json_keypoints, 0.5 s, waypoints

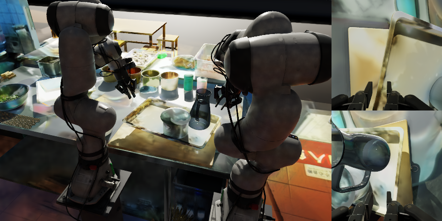R 368 -162 251, 12 37 -92, -4 -93 -37, 26. L 472 338 166, -4 -41 -91, 3 -91 41, 27. Camera -651 -212 865, 80 25 -54, 29 -96 0
{"right": {"points": [353.1, -205.9, 361.9, 368.7, -140.5, 259.9, 366.7, -183.2, 242.6]}, "left": {"points": [476.9, 386.8, 274.9, 472.3, 316.2, 175.2, 470.8, 359.1, 156.0]}}

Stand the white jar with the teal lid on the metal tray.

{"right": {"points": [353.6, -188.7, 417.7, 361.7, -121.3, 316.2, 365.5, -163.2, 298.8]}, "left": {"points": [453.7, 412.0, 287.2, 448.6, 337.9, 190.1, 437.3, 378.4, 170.8]}}
